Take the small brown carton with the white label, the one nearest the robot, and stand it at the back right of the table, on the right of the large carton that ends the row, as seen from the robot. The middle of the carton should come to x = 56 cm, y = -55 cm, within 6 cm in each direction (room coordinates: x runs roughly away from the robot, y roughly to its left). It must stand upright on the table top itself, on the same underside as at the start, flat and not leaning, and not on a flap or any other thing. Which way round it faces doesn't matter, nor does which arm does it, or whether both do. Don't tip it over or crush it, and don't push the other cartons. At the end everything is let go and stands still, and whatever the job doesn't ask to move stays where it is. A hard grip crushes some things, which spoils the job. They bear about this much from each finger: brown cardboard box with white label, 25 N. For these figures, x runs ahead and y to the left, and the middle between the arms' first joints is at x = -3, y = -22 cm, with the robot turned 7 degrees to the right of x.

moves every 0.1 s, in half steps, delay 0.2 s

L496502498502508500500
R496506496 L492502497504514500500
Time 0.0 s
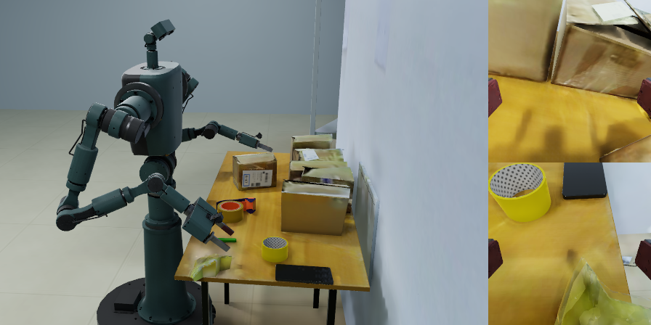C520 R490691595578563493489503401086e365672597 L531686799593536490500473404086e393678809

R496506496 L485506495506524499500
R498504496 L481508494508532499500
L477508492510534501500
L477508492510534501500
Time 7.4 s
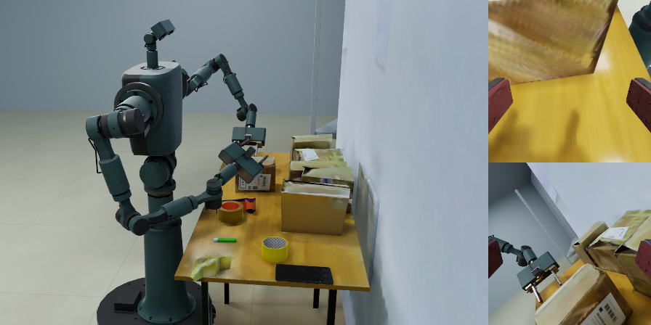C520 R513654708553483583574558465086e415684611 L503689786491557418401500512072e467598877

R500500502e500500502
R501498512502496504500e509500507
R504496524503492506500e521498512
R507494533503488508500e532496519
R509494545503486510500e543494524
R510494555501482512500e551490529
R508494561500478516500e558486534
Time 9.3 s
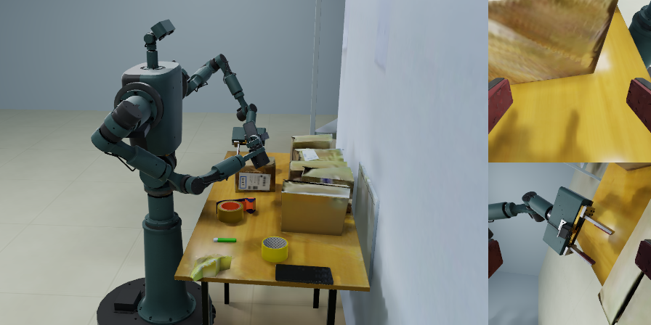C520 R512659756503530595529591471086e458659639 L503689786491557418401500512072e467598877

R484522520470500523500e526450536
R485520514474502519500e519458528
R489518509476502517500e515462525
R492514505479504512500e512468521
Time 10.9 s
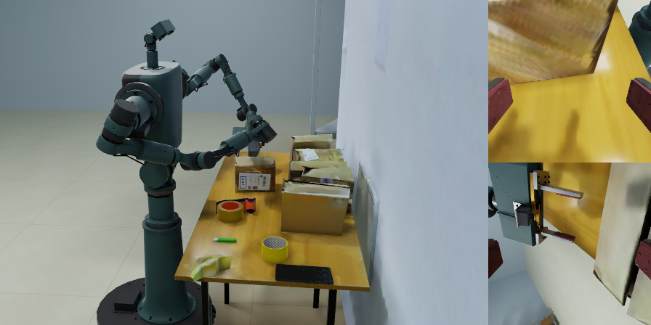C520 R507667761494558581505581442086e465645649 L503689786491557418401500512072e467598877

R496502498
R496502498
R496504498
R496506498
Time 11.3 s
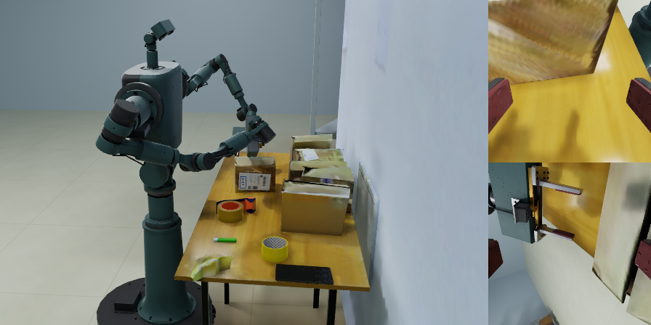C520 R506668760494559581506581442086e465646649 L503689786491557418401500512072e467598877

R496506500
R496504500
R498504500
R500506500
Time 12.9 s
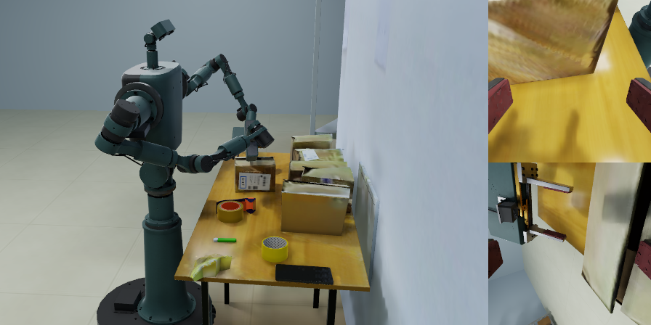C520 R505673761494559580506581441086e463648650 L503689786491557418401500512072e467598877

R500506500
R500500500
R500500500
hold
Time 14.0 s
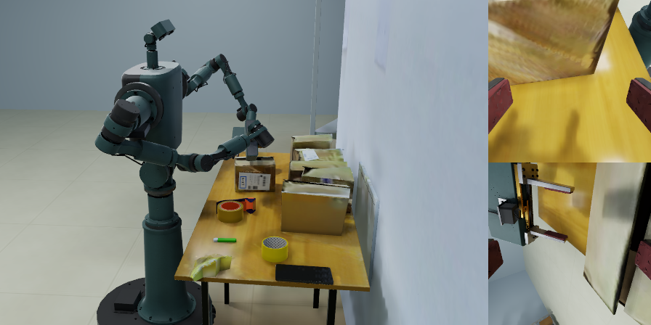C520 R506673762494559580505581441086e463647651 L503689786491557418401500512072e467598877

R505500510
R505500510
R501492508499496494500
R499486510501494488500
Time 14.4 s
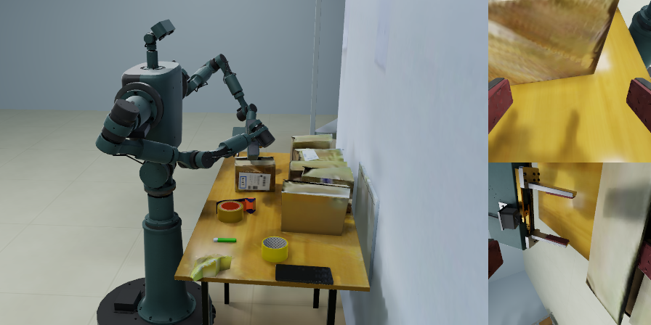C520 R507673764494559580505581441086e464645653 L503689786491557418401500512072e467598877

R499484510501492488500
R499484510501492488500
R499484510501492488500
R499486510501490488500
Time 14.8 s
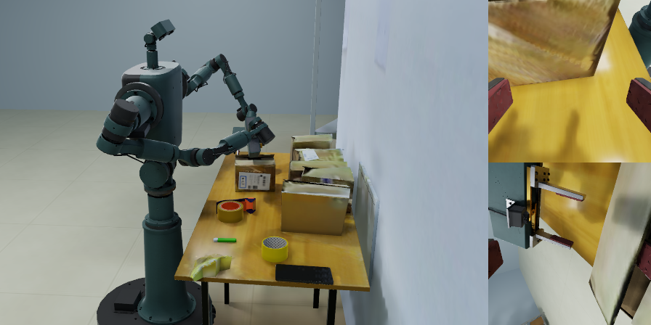C520 R507670766495559580515580442086e464643654 L503689786491557418401500512072e467598877

R501490506501494492500
R500496502
hold
hold
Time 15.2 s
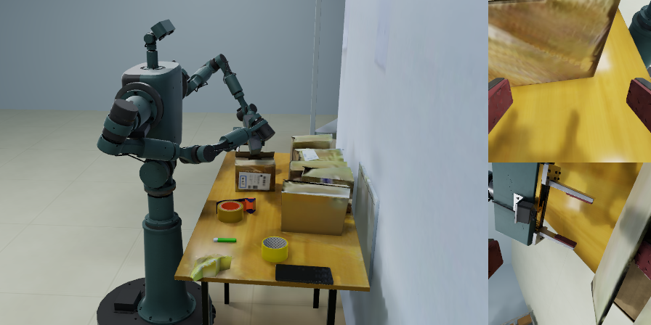C520 R507668767495559580523579443086e464641655 L503689786491557418401500512072e467598877

hold
R491506495501494490500
R483514492502486480500
R485516491502488482500
R487514495502486480500
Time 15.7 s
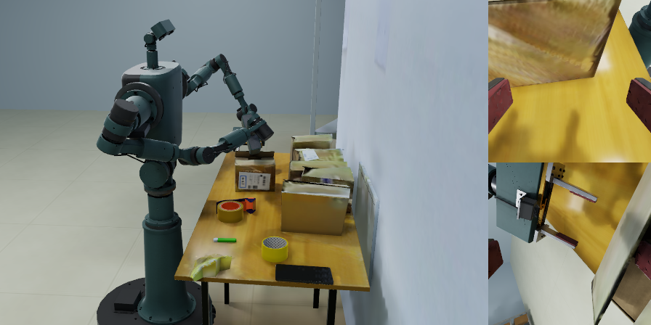C520 R505669766495559581531578446086e463643654 L503689786491557418401500512072e467598877

R488512497501480474500
R490514499501480472500
R490514499501480472500
R490514499501480472500
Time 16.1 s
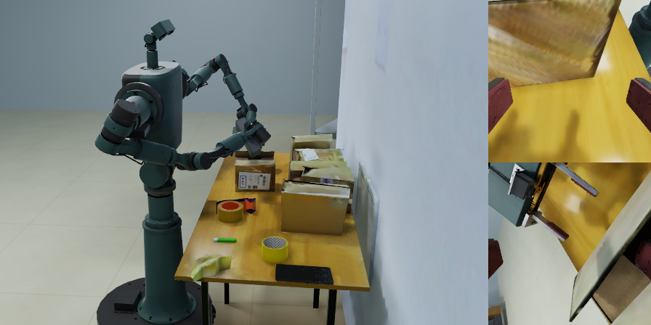C520 R502672766495559581552571452086e461647653 L503689786491557418401500512072e467598877

R490514499501480470500
R490512497501480470500
R488512497501480472500
R488514499503480472500
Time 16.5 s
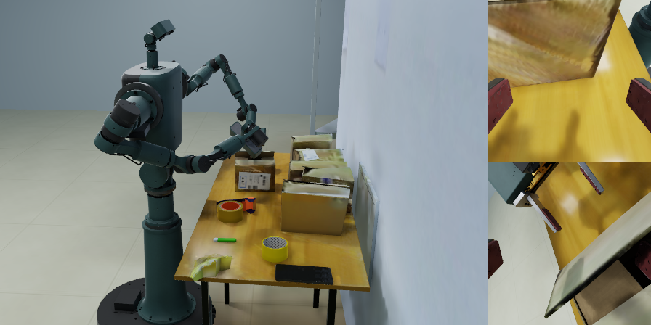C520 R500674765496559581573557462086e460650652 L503689786491557418401500512072e467598877

R490514499503480472500
R490514499501480472500
R490514499501480470500
R492518501501480470500
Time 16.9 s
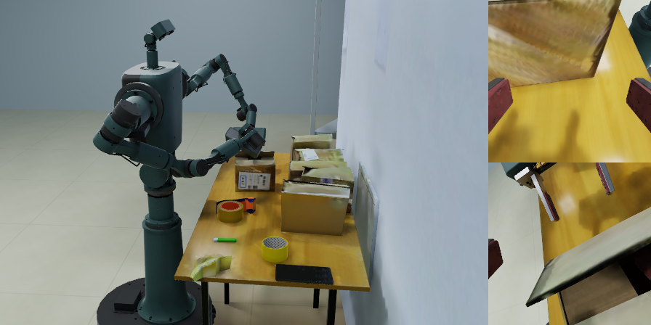C520 R498677765496559581589539475086e458653650 L503689786491557418401500512072e467598877

R494524503501480472500
R496526502501480472500
R496524502501482472500
R498514502500490484500
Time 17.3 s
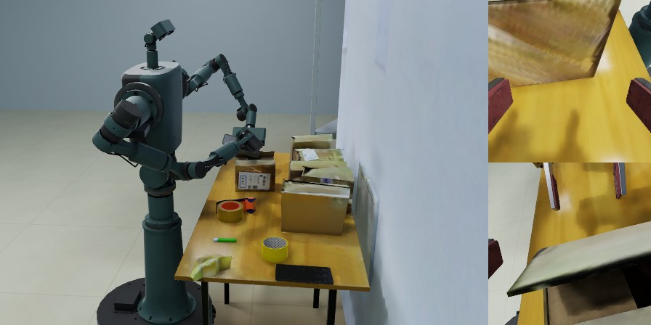C520 R496681766497559581598518490086e457654650 L503689786491557418401500512072e467598877

R498514502501490486500
R498516502500486478500
R498514500500488482500
R498506500501494494500
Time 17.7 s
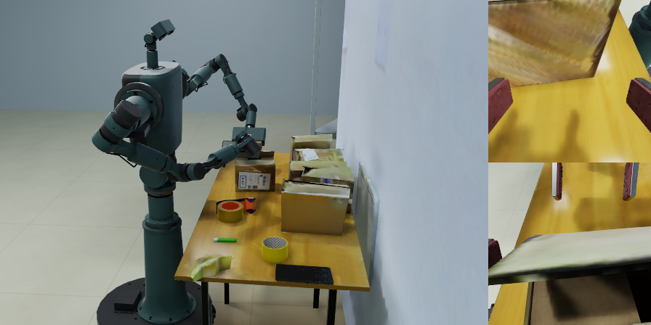C520 R496685766498559581600503500086e456655649 L503689786491557418401500512072e467598877

hold
R500500500500500500494
R500500500500500500494
R500500500500500500488
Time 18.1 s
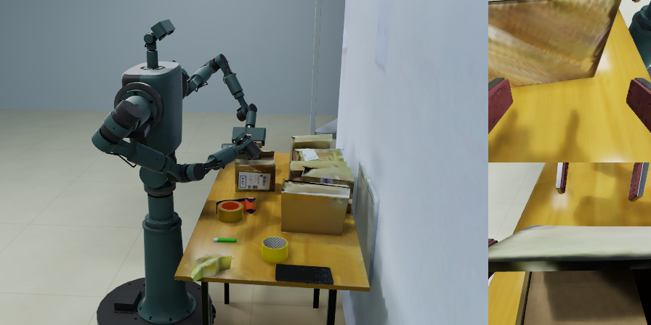C520 R496686766498559581600499503083e455656649 L503689786491557418401500512072e467598877

R500500500500500500488
R500500500500500500488
R500500500500500500488
R500500500500500500488
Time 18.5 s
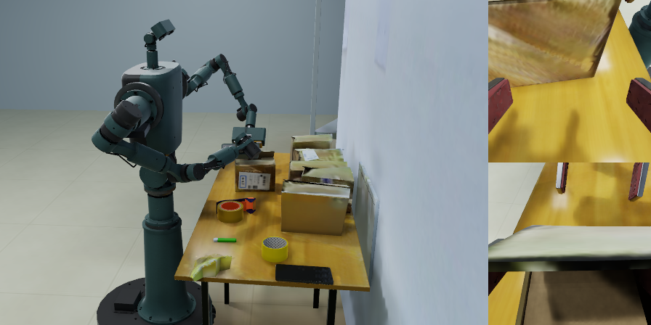C520 R496686766498559581600499503067e455656649 L503689786491557418401500512072e467598877

R500500500500500500488
R500500500500500500488
R500500500500500500488
R500500500500500500494
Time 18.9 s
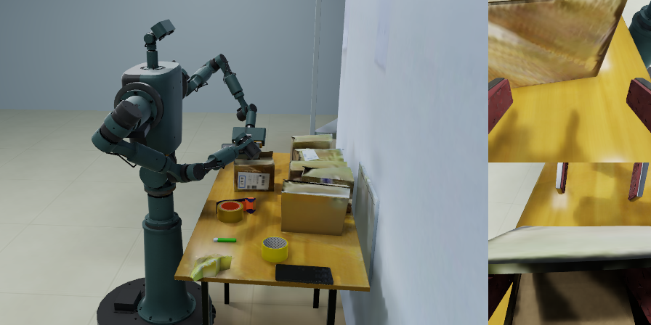C520 R496686766498559581600499503057e455656649 L503689786491557418401500512072e467598877

R500500500500500500494
R500488500500500500494
R500476500500500500504
R500460500
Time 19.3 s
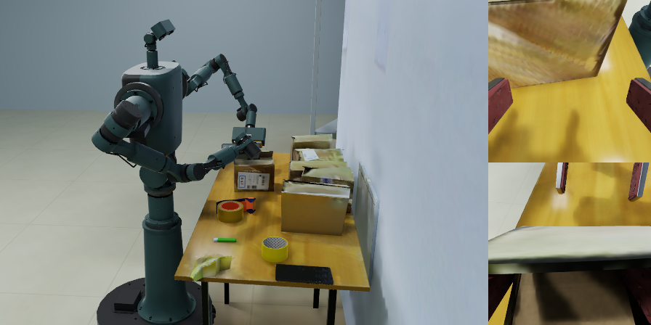C520 R496685766498559581600500503057e456655649 L503689786491557418401500512072e467598877

R502450500
R502468502
R500490502
hold
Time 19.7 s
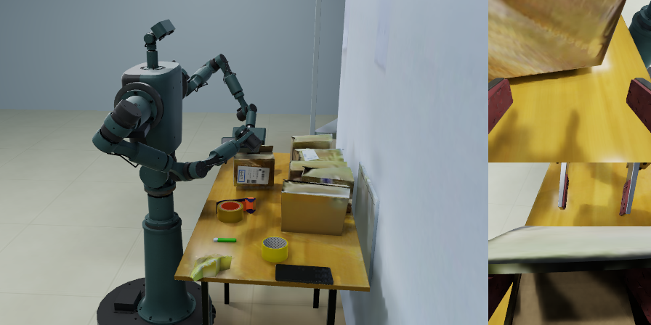C520 R496678766498559581600499503057e458654649 L503689786491557418401500512072e467598877

hold
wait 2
R500486480500502500500
R502474462500504500500
R505458435500506498500
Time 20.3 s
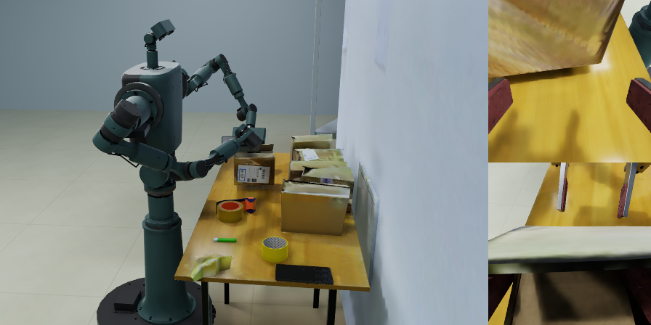C520 R495676765498559581600500502057e459654647 L503689786491557418401500512072e467598877

R503444415500508498500
R505440409500510498500
R505440409498510500500
R505440409500508500500
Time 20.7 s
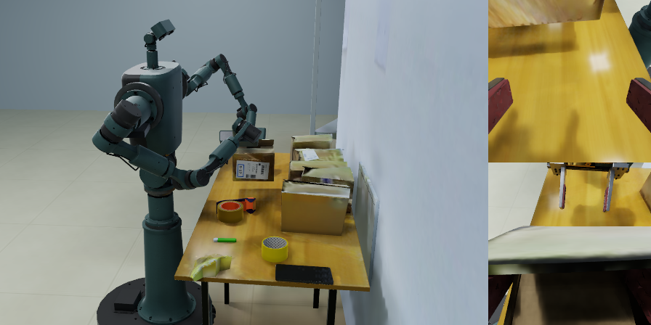C520 R496665749503559581600500496057e461658637 L503689786491557418401500512072e467598877

R505438409500508498500
R505438409500510498500
R505438409500508498500
R505438409500508498500
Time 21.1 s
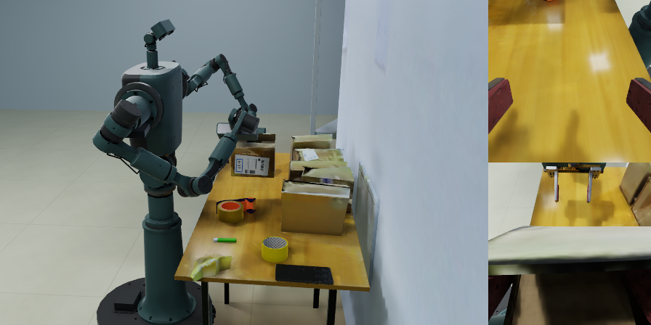C520 R496652730509559580599500489057e465658625 L503689786491557418401500512072e467598877

R505436409500510500500
R503438409500510500500
R503436411500508498500
R505438411500508498500
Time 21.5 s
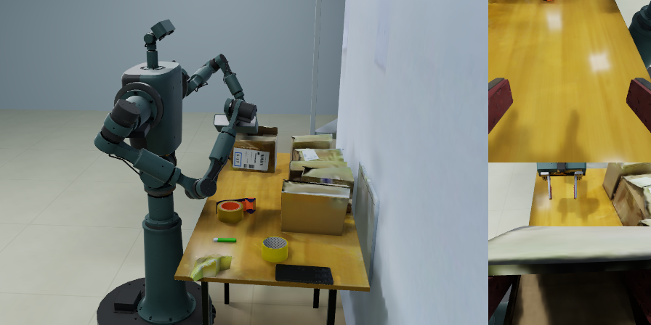C520 R497639711514559579598500483057e470655615 L503689786491557418401500512072e467598877

R505438409500510498500
R503464447e513484487
R501488486e503498508
hold
